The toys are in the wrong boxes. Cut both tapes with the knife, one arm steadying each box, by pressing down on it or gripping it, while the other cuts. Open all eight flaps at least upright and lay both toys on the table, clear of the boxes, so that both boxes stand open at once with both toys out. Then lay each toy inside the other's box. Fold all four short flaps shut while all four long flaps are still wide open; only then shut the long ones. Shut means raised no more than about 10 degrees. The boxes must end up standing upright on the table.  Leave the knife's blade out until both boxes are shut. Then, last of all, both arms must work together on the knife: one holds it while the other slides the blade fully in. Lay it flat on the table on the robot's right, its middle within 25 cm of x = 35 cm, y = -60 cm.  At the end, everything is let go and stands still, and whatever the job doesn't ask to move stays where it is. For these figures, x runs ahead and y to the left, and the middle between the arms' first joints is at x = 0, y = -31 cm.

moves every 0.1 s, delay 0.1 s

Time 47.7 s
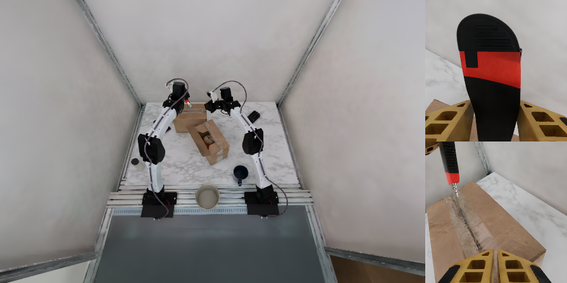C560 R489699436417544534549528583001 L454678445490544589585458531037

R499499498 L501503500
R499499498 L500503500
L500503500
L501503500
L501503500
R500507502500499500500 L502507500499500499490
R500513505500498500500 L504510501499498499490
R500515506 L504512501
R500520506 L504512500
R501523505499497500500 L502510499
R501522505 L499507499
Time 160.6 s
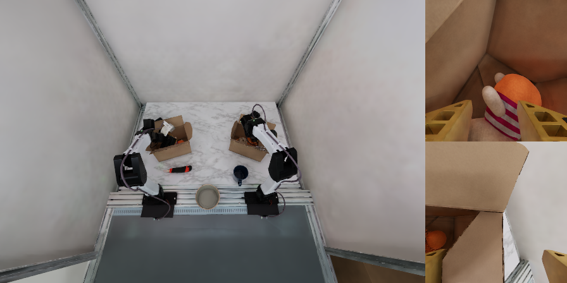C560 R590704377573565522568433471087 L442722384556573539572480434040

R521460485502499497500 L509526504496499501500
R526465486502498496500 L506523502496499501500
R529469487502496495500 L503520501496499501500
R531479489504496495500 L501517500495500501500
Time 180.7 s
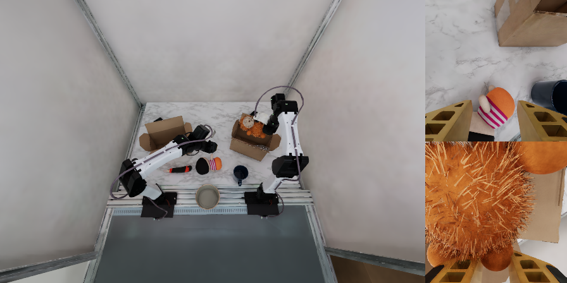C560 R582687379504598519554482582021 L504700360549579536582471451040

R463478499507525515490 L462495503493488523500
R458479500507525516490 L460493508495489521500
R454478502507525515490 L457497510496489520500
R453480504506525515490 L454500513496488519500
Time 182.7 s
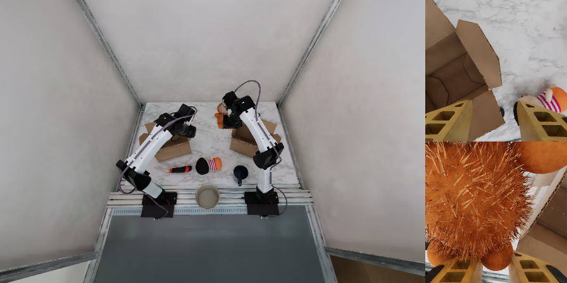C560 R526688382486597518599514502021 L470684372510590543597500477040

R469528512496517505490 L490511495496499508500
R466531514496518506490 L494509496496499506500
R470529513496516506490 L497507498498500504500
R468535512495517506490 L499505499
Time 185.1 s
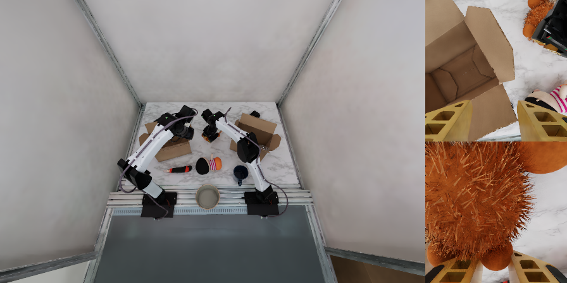C560 R496732388475597499574519436021 L467686371502592540597507478040

R495515501
R495512501
R494508502
R494506502
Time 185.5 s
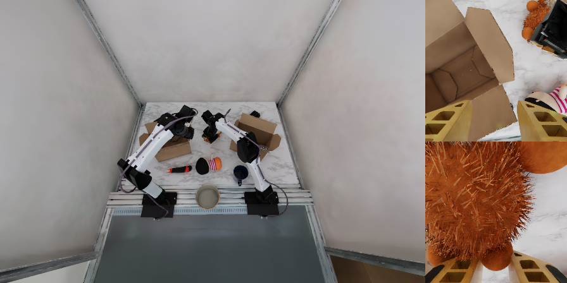C560 R496734388475597499574519436021 L467686371502592540597507478040

R495506501
R495506501
R495506501
R496506500
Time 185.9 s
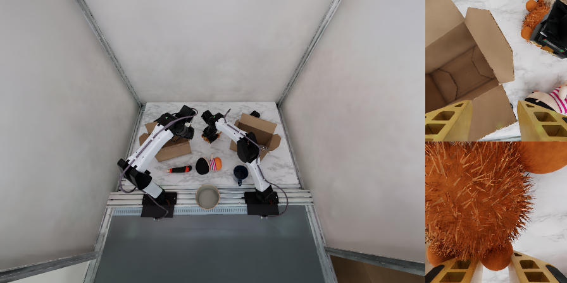C560 R495734388474597500574520436021 L467686371502592540597507478040

R498506500
R500504501
R501502502
R501501501
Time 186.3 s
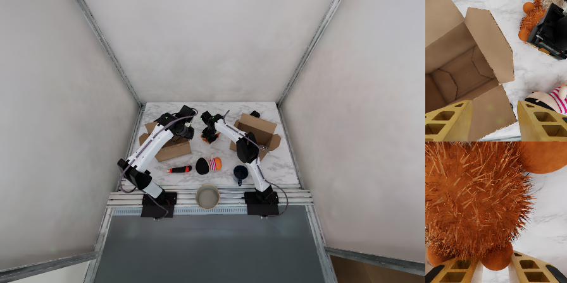C560 R494735388473596500575521437021 L467686371502592540597507478040

R502502501
R502502500
R502502500
R502502500
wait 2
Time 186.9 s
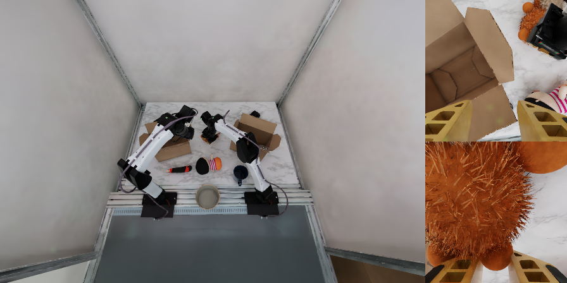C560 R494736388473596500575521437021 L467686371503592540597507478040

hold
hold
R501500501500500500520
R501500501499500500520
R501500501499500500518
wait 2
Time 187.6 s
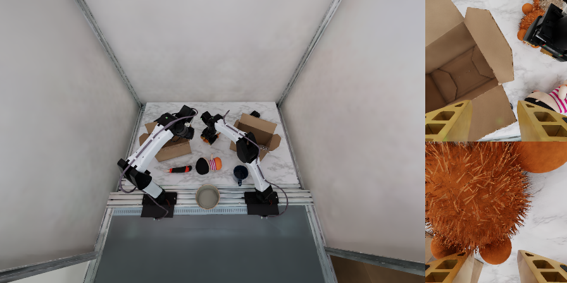C560 R494736388474596500575520437040 L467686371503592540597507478040

R499498501
R499497501
R502484499
R507472498499499499500
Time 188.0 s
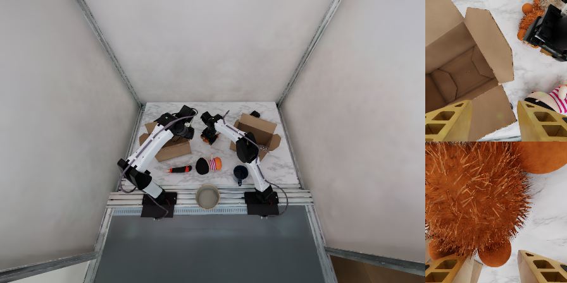C560 R494736388474597500575521437040 L467686371503592540597507478040

R508465494500497499500
R511463490500494498500
R515473479500488496500
R516474472502483495500
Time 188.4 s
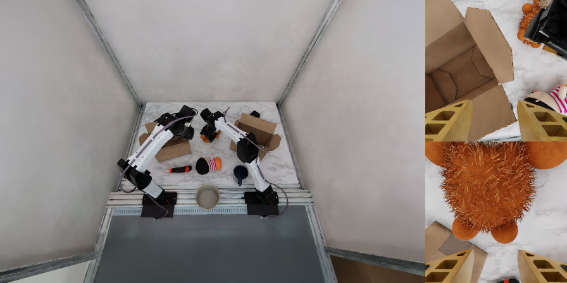C560 R494730388473596500578522441040 L467686371503592540597507478040

R517471465504479495500
R519468459506477495500
R518466454507474496500
R516468452507473496500
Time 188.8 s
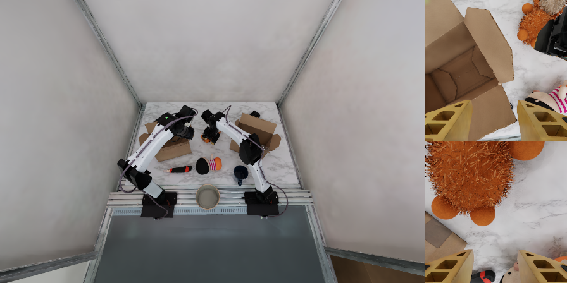C560 R498726381478598498588519456040 L467686371503592540597507478040

R516474454507475496500
R516480459506479496500
R515484464505482496500
R512488472505486497500
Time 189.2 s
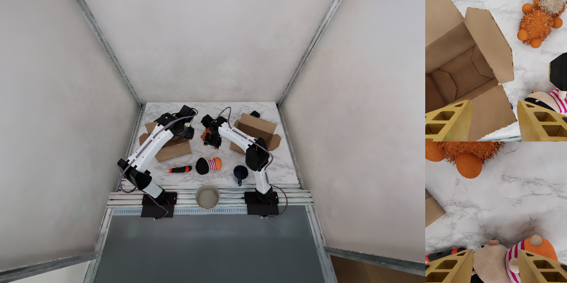C560 R501721368482598497596517479040 L467686371503592540597507478040

R509490477505489498500
R507491480505491498500
R505490484505493500500
R503489486506494501500
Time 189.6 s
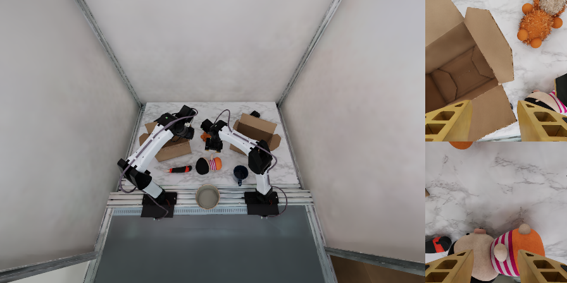C560 R503722361487599497599513490040 L467686371503592540597507478040

R503488487506495501500
R503488488506495501500
R502489488505495501500
R503489491505496502500
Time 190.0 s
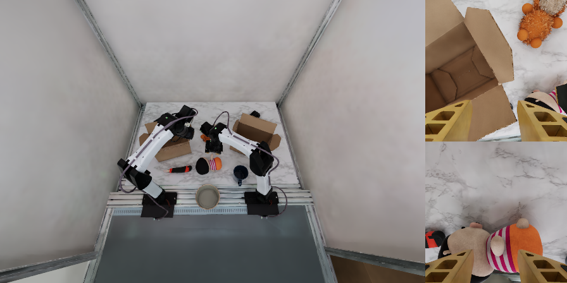C560 R504722358488599498599512495040 L467686371503592540597507478040

R503489494504498502500
R502488496504499502500
R502487496504499502500
R502487496504499502500
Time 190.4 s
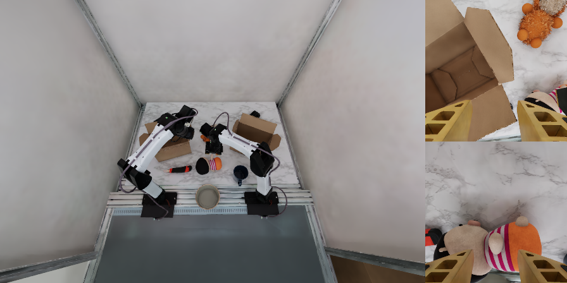C560 R504723357489599498599511497040 L467686371503592540597507478040

R502487496504499502500
R501489497503499502500
R501493498
hold
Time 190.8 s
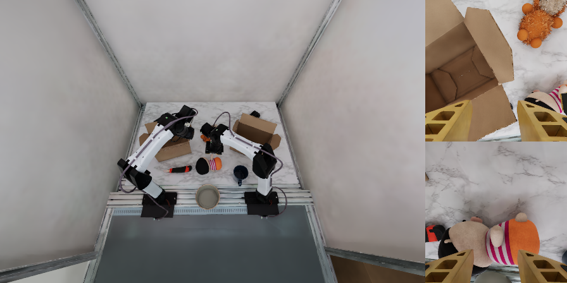C560 R504719357487599501599513498040 L467686371503592540597507478040

R501503499
R500502499
hold
hold
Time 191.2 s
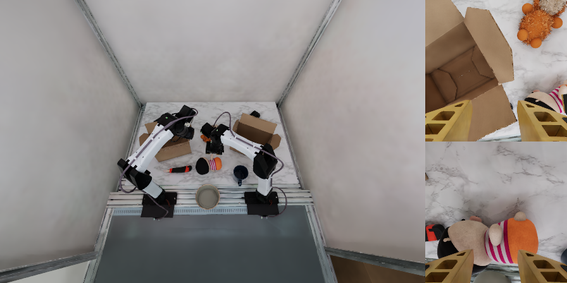C560 R504719356487599501599513499040 L467686371503592540597507478040

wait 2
R499508499501500499494
R498515498501499498494
R498520498501499497500
R497520500
R497515503
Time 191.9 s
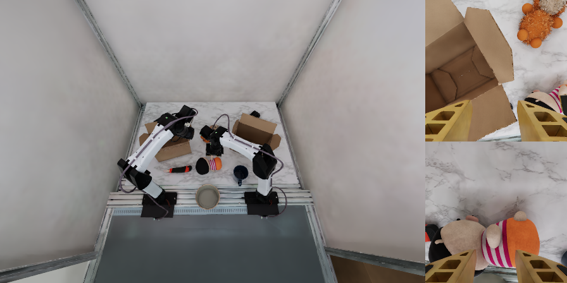C560 R504722355489599501599511500035 L467686371503592540597507478040

R498516503
R497516503
R498518502
R499516502
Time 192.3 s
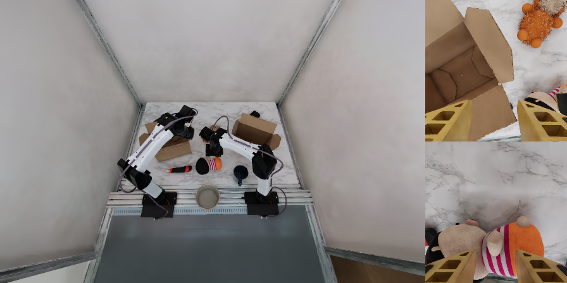C560 R504725355489599503599511501035 L467686371503592540597507478040

R498516502
R499518501
R499520501499501497500
R499521500498501497500
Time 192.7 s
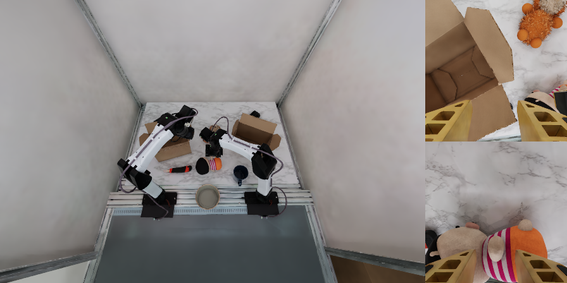C560 R504726355488599504599512501035 L467686371503592540597507478040

R499518501498501497500
R500517501498502497500
R501515500498502497500
R501515500498502497500
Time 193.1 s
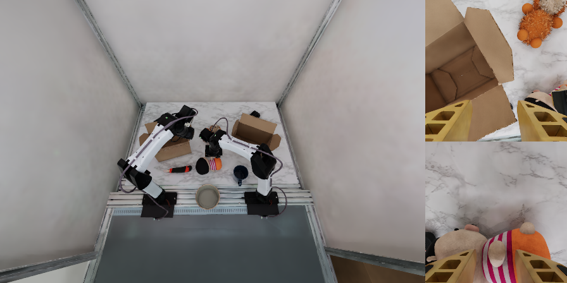C560 R503728356488599504599512502035 L467686371503592540597507478040

R501514500498502497466
R501513500498502497466
R501512499498502498485
R501510499498501498500
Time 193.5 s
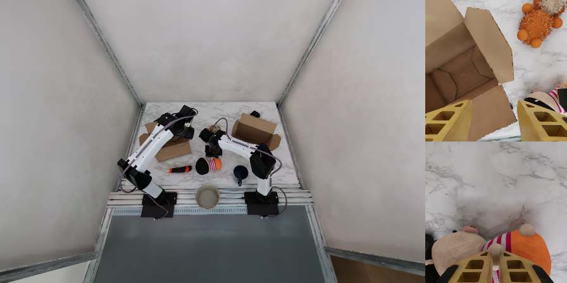C560 R503729356488599504599511501003 L467686371503592540597507478040

R501509499498501498500
R501508499
R502507499
R502507499
R501507499
R501507499
R501507498
R502506498
R501506498
R502507498
R502506498
R501506498
R501507498
R502506498
R501506498
R502506498
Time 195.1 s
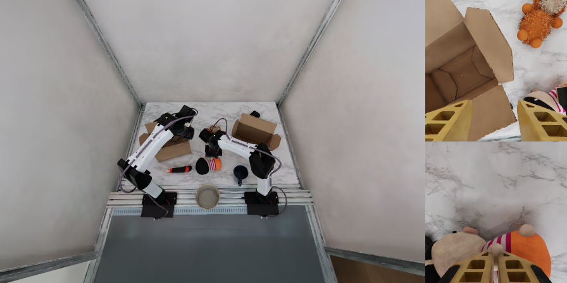C560 R503730356489599504599511501002 L467686371503592540597507478040

R501506498498500499527
R501506498498500499527
R502504498498500499518
R500495499
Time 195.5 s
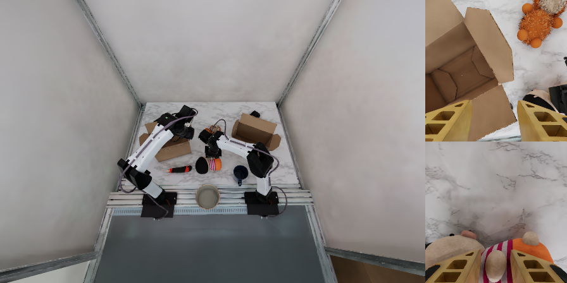C560 R503733356491600502600509500027 L467686371503592540597507478040

R499490500
R499490500
R498492502
R498494504
R498494504
R498494504
R498494504
R498494504
R498494503
R497494503
R497494503
R497494502
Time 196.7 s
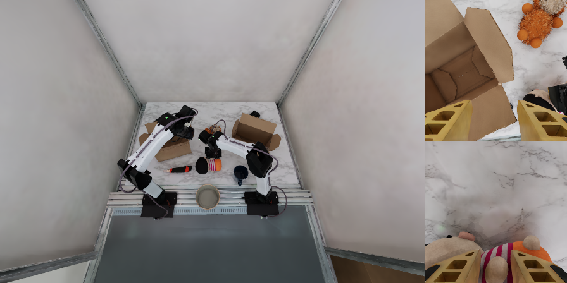C560 R503734356492600502600508500027 L467686371503592540597507478040

R498496502
R500497501
R500497501
R500497501
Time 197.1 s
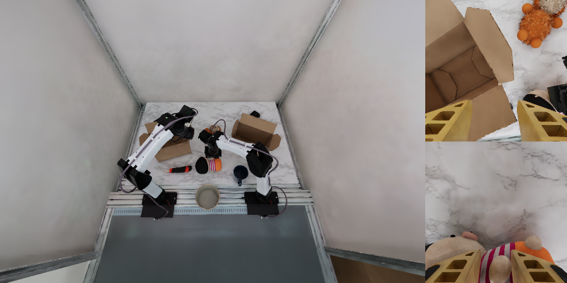C560 R503733356491600502600509500027 L467686371503592540597507478040

R500498501
R500498501
hold
hold
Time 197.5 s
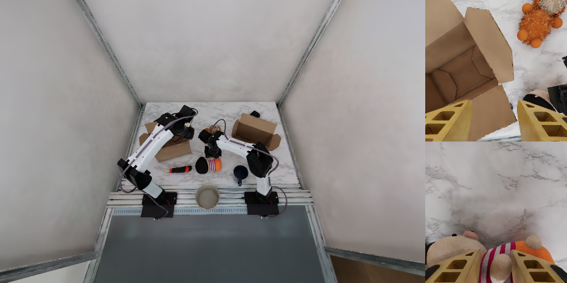C560 R503733356490599503600510501027 L467686371503592540597507478040

hold
hold
R501500500500501500474
R501500500500500500474
R500500500500500500489
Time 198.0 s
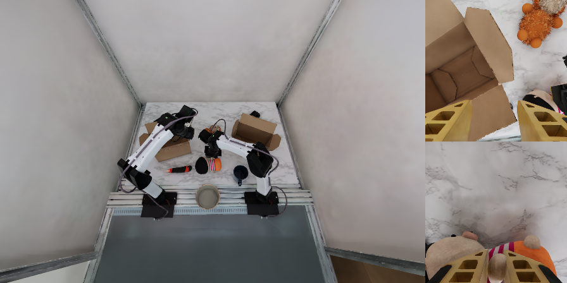C560 R503733356490599503600510501009 L467686371503592540597507478040

hold
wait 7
R500492500
R500483500
R502475500
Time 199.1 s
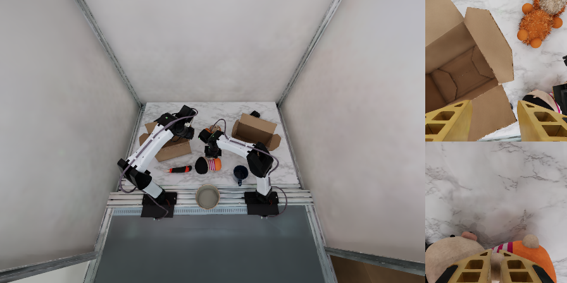C560 R502732357490599503599510501004 L467686371503592540597507478040

R505470499500501500497
R515466497501503499497
R523463496502505499497
R521471495501505498497
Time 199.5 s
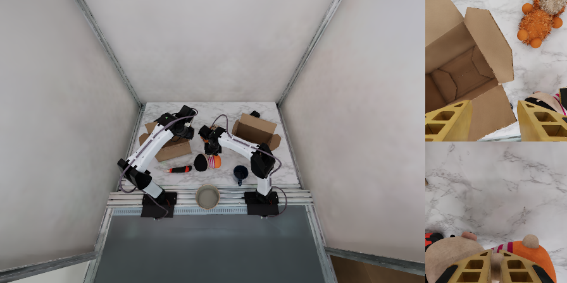C560 R503723358487599505599513500004 L467686371503592540597507478040

R523470495502506498497
R525471496502506497497
R530467496503508497497
R525473498503507497497
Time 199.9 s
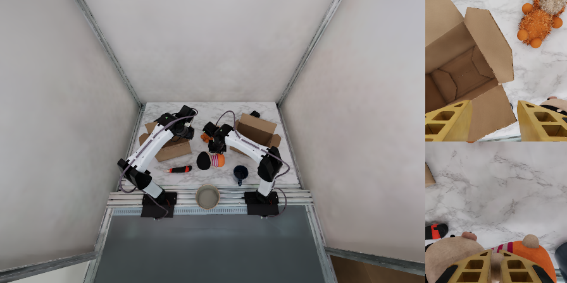C560 R508712356486599508599515497004 L467686371503592540597507478040

R524470499504508497497
R524470499504508497497
R527466499505509498497
R525471500505508498497
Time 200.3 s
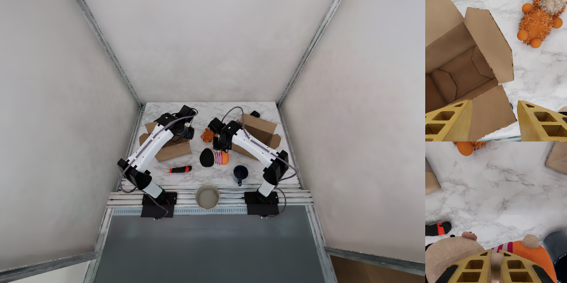C560 R514702356485598513598516493004 L467686371503592540597507478040

R525469500505509498497
R525469501506509499497
R527466503506510499497
R524472502505509499497
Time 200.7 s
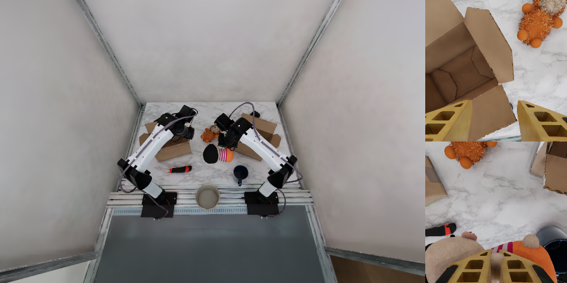C560 R520690356483597520597519488004 L467686371503592540597507478040

R524471505507509499497
R525471507507509499497
R527468510509509500497
R523473509508508500497
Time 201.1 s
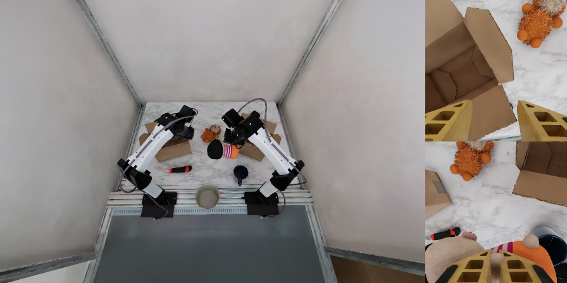C560 R527680357483595527596523483004 L467686371503592540597507478040

R526476511508507499497 L510502499499502502500
R530478513508506498497 L519505498498504503500
R535477518509506497497 L527507498497506505500
R528482515508504497497 L520502499498504504500
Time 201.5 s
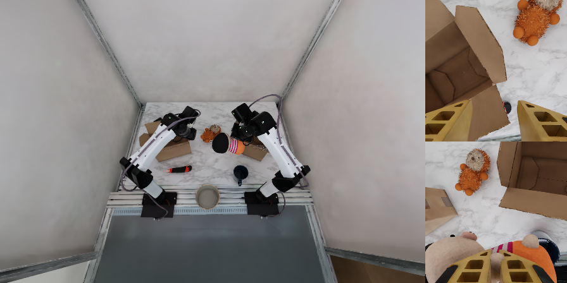C560 R535671360482592536594527478004 L471689371503593538596508474040

R529484517507504496497 L517499499499503505500
R531487520507504496497 L516499499500503505500
R536487525507505495497 L521502499500505507500
R527491521506503496497 L515503499500503506500
